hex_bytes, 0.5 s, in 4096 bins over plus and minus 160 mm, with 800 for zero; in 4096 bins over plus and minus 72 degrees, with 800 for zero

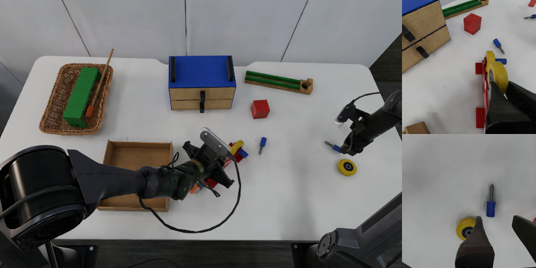R 500 676 336, -3 100 1, 65 1 76, 51. L 74 630 265, 52 65 55, 73 0 -69, 17. Camera 733, 3 88 47, 100 -3 0

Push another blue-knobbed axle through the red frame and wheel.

7E381F9597FB80C823ACC7328378B67E480F81FFFF
